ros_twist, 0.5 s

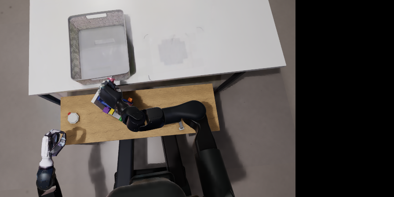R 493 97 186, 60 5 -80, 28 92 27, 25, tips -55 89 160, -59 135 172, -48 91 112, -66 101 104, -85 106 97. L 321 307 184, 41 -91 7, 84 41 35, 0, tips -4 104 160, -6 136 166, 13 109 112, 26 107 111, 47 108 113. Camera 208 -24 1061, 22 -3 -97, -16 -99 -1

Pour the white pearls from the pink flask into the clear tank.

right_twist: {linear: {x: -0.006, y: 0.001, z: 0.010}, angular: {x: -0.13, y: -0.37, z: 0.01}}
right_gripper: {position: 0.000}
right_thumb: {thumb_x: 0.000, thumb_y: 0.000, thumb_z: 0.000}
right_index: {index_x: 0.000, index_y: 0.000, index_z: 0.000}
right_middle: {middle_x: 0.000, middle_y: 0.000, middle_z: 0.000}
right_ring: {ring_x: 0.000, ring_y: 0.000, ring_z: 0.000}
right_little: {little_x: 0.000, little_y: 0.000, little_z: 0.000}
left_twist: {linear: {x: 0.000, y: 0.000, z: 0.000}, angular: {x: 0.00, y: 0.00, z: 0.00}}
left_gripper: {position: 0.000}
left_thumb: {thumb_x: 0.000, thumb_y: 0.000, thumb_z: 0.000}
left_index: {index_x: 0.000, index_y: 0.000, index_z: 0.000}
left_middle: {middle_x: 0.000, middle_y: 0.000, middle_z: 0.000}
left_ring: {ring_x: 0.000, ring_y: 0.000, ring_z: 0.000}
left_little: {little_x: 0.000, little_y: 0.000, little_z: 0.000}
